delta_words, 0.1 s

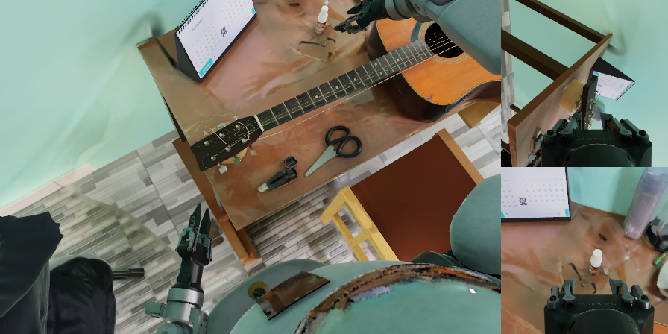R 232 989 687, -44 83 35, 61 -1 79, 56. L -109 1017 206, 13 17 98, -47 -85 21, 31. Camera 1111, 0 96 29, 100 0 0

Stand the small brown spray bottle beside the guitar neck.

R left 1 down 3 away 6 cw 1 open 1 L open 1
